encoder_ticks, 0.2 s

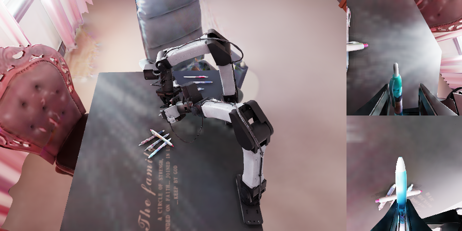R joints -7 108 80 -70 -28 111, 322 -191 99, -7 49 -87, -84 43 31, 10. L joints -57 111 71 -1 -32 -87, 346 -147 124, 79 -25 -56, 33 -60 73, 37. Camera 316 455 948, -1 -57 -82, -100 2 0
1965,3282,2959,1249,1726,3316,10,1395,3314,2857,2037,1680,1056,37

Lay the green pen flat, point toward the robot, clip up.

1968,3287,2963,1245,1730,3310,4,1404,3310,2852,2011,1693,1053,36
